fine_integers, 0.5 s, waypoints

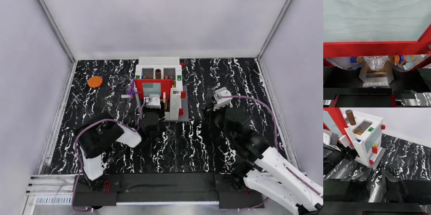R 245 -157 246, 89 39 -24, 41 -91 3, 26. L 354 56 123, 100 -8 -5, -8 -100 1, 50. Camera -183 11 959, 52 1 -86, 0 -100 -1
24478,-15691,24617,-22504,-5040,-17664,2595,35371,5589,12329,22276,-727,21286,5022

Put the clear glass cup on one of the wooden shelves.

24478,-15706,24638,-22524,-5027,-17654,2630,35627,5226,12477,22076,-663,21250,850
